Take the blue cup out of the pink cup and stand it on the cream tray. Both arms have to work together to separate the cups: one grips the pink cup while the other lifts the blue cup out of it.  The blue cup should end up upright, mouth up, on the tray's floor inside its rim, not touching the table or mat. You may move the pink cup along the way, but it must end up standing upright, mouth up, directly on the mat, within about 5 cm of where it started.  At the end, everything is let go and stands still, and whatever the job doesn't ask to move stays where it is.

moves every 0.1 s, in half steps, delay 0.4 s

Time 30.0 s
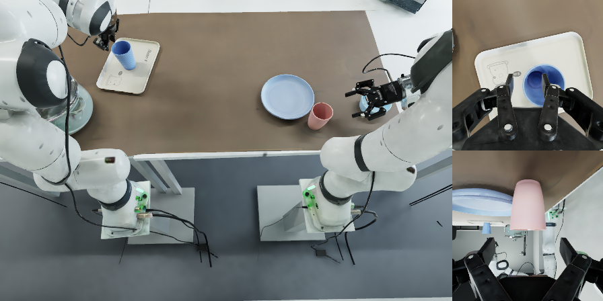C567 R610703382410542492509500400088e612593324 L381695453469593521540493591045e397593327

L516480488495504497500
L516480488495504497500
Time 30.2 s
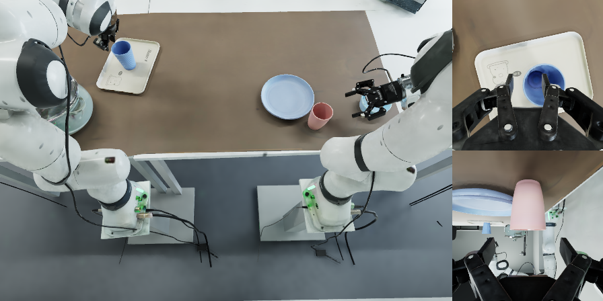C567 R610703383410542492509500400088e612593324 L381695453469593521540493591045e397593327

L516480488495504497500
L516480488495504497500
L515482490496504495500
L511486493
L505494496
hold
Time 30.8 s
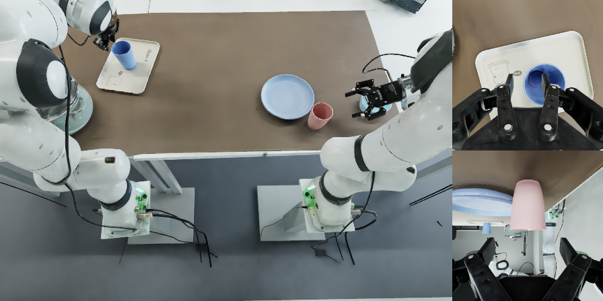C567 R610703383410542492509500400088e612593324 L381694453470593520541493591045e397593327

L501504498
L501506498
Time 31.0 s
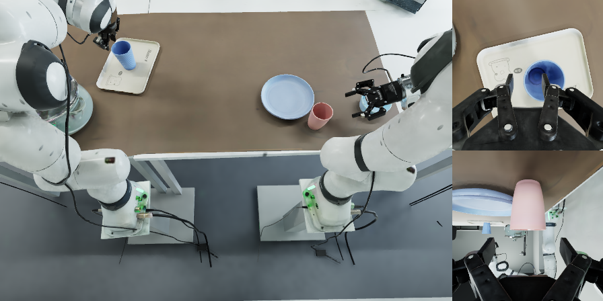C567 R610703383410542492509500400088e612593324 L383693452471594520541494591045e397593326

L501504498
L500504500
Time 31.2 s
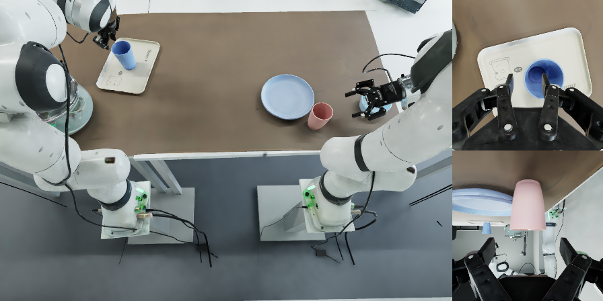C567 R610703382410542492509500400088e612593324 L383692452471594520542494591045e397593326

L500504500
L500504500
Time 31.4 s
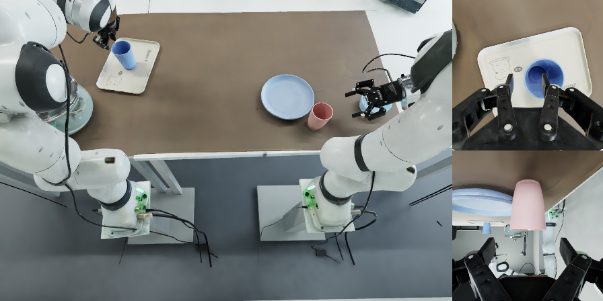C567 R610703382410542492509500400088e612593324 L383692452471594520542494591045e397593325

L500504500
L500504500
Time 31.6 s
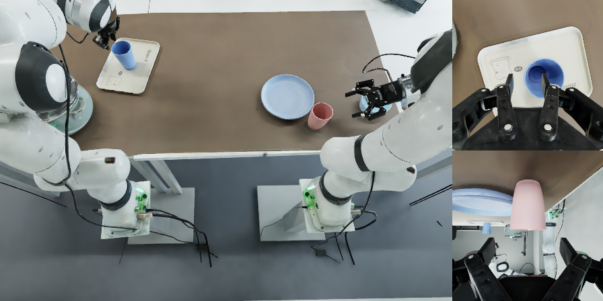C567 R610703382410542492509500400088e612593324 L383692452471594519542494591045e397593325

L500504500
L500504500
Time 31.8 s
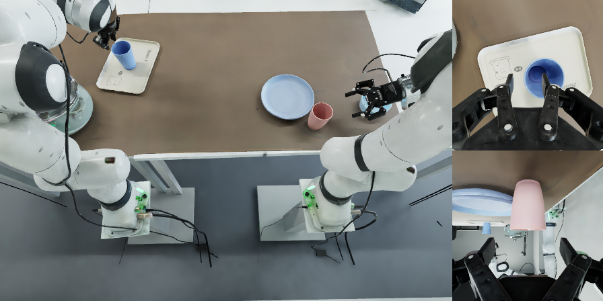C567 R610703382410542492509500400088e612593324 L383692452471594519542494591045e397593325

hold
hold
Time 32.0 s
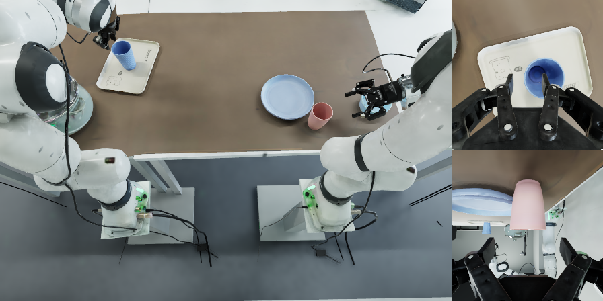C567 R610703382410542492509500400088e612593324 L383692452472594519542494591045e397593325

hold
hold
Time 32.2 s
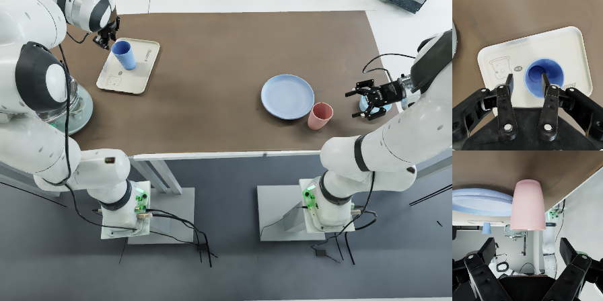C567 R610703383410543492509500400088e612593324 L383692452472594519542494591045e397593325

hold
hold
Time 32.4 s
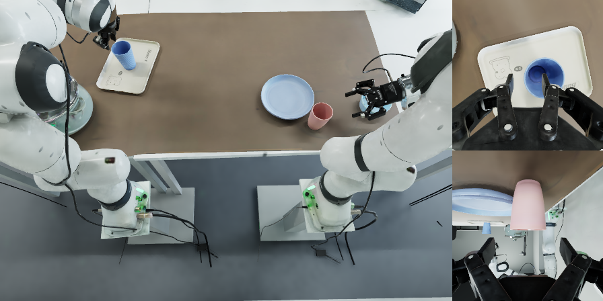C567 R610703383410543492509500400088e612593324 L383692452472594519542494591045e397593325

hold
hold
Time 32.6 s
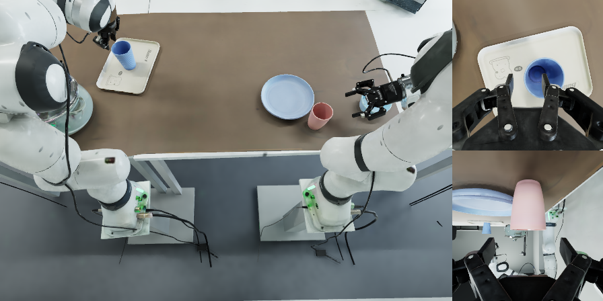C567 R610703383410543492509500400088e612593324 L383692452472594519542494591045e397593325

done
